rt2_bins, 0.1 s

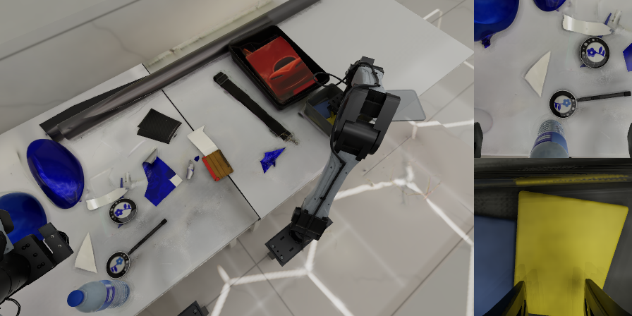R 209 -606 32, 2 -9 -100, -100 0 -2, 41. L 271 275 300, 45 0 -89, 1 -100 0, 98. Camera 9 0 810, 35 -26 -90, -60 -80 0

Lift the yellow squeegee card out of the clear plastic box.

0 134 128 129 126 117 128 255 128 128 128 128 128 128 0
